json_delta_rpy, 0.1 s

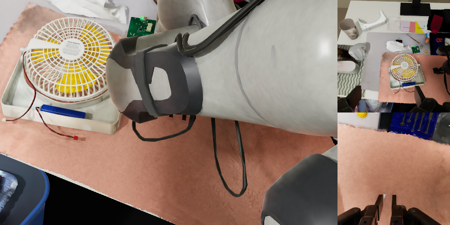R 451 95 23, 1 -2 -100, 11 -99 2, 19. L 348 363 398, 50 0 -87, 1 -100 0, 88. Camera -3 2 860, 47 11 -88, 31 -95 4

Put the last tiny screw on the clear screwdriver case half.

{"right": {"position": {"x": 0.3, "y": 0.0, "z": -0.5}}}
